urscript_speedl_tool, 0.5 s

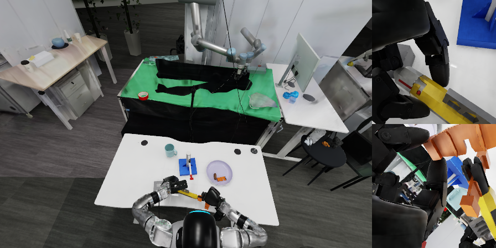R 178 1065 329, 12 84 53, -95 -5 29, 23, tips -9 69 131, -7 101 128, -48 45 62. L -28 1078 364, 35 88 -32, -22 -26 -94, 27, tips 5 -71 131, 6 -103 130, -40 -46 63. Camera 1163, 2 75 66, 100 -2 0

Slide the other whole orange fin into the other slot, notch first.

speedl(in_tool([-0.008, 0.017, -0.003, 0.05, 0.03, -0.02]), a=5) # right
rq_move(255) # right
set_thumb([0.000, 0.000, 0.000]) # right
set_index([0.000, 0.000, 0.000]) # right
set_middle([0.000, 0.000, 0.000]) # right
speedl(in_tool([0.000, 0.000, 0.000, 0.00, 0.00, 0.00]), a=5) # left
rq_move(254) # left
set_thumb([0.000, 0.000, 0.000]) # left
set_index([0.000, 0.000, 0.000]) # left
set_middle([0.000, 0.000, 0.000]) # left
